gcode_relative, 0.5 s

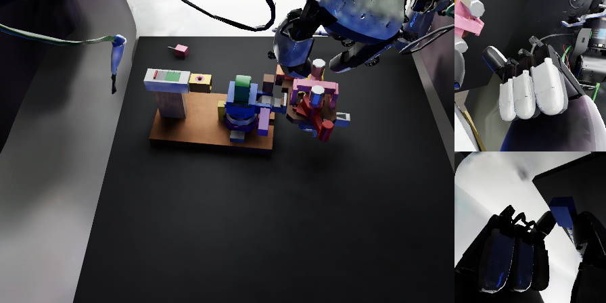R 638 -252 45, 10 48 -87, -98 20 0, 21, tips 40 94 67, 43 48 72, 23 74 4, 38 72 -10, 49 71 -26. L 468 -71 148, -25 0 -97, 8 -100 -2, 22, tips 34 -96 74, 34 -47 75, 17 -76 7, 31 -76 -4, 42 -80 -24. Camera 138 46 463, 56 0 -83, -4 -100 -3

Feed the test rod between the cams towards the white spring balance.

T1 G91 G1 X-1.7 Y-2.2 Z-1.2 A-0.2 B0.1 C0.1 S0.0
T2 G91 G1 X-0.2 Y-0.8 Z2.7 A0.0 B0.0 C0.0 S28.1
